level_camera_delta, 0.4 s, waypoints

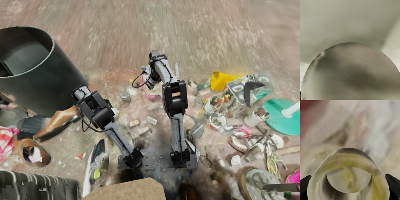R 13 825 581, -12 99 11, 70 0 71, 80. L -264 889 411, 50 86 1, -1 0 100, 65. Camera 923, -1 87 49, 100 2 0

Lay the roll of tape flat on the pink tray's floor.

R500500500500500500473 L500500500501500500514
